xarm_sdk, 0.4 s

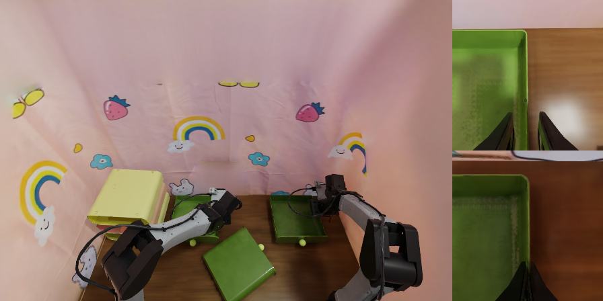R 372 -362 46, 33 0 -94, 0 -100 0, 3. L 349 61 72, 58 -2 -82, 0 -100 2, 22. Camera -71 47 878, 69 -2 -72, -1 -100 2
right.set_servo_cartesian([371.7, -361.5, 46.0, 179.7, -19.5, 0.3])
right.set_gripper_position(26)
left.set_servo_cartesian([349.5, 61.1, 71.9, 178.9, -35.4, 0.4])
left.set_gripper_position(190)

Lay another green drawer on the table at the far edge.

right.set_servo_cartesian([379.8, -361.1, 33.6, 180.1, -19.7, -0.3])
right.set_gripper_position(0)
left.set_servo_cartesian([349.7, 61.0, 72.1, 178.8, -35.4, 0.4])
left.set_gripper_position(197)
